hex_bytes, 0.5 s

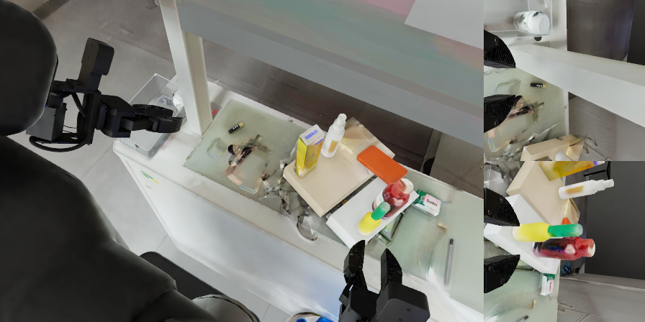R 239 610 154, 34 43 84, 93 0 -37, 36. L -151 576 432, 68 62 40, 66 -28 -70, 33. Camera 706, 0 87 50, 100 0 0

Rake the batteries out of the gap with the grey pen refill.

767AFC8CC7E671C807BCD77C9CFB099107068C9BF2
